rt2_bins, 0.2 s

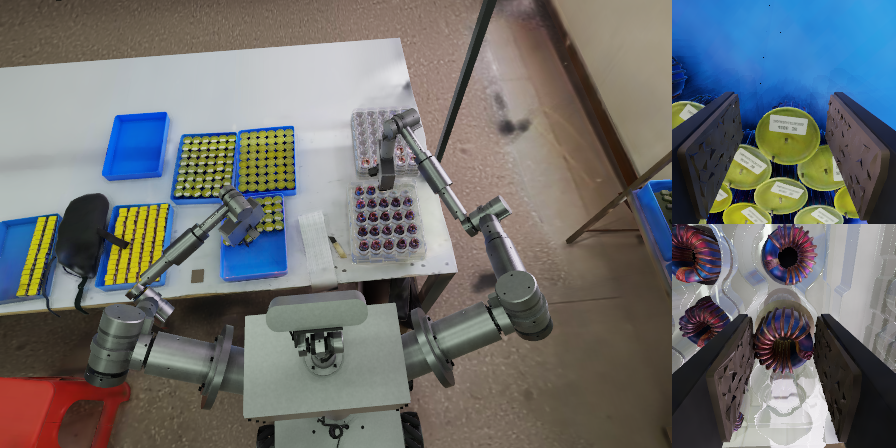R 604 -239 90, 0 -1 -100, 100 -6 0, 29. L 459 242 44, 1 -1 -100, -74 68 -1, 43. Camera -180 -25 1315, 46 -2 -89, -9 -100 -2

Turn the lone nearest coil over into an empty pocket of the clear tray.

0 129 129 123 128 128 128 175 131 132 123 128 128 128 118
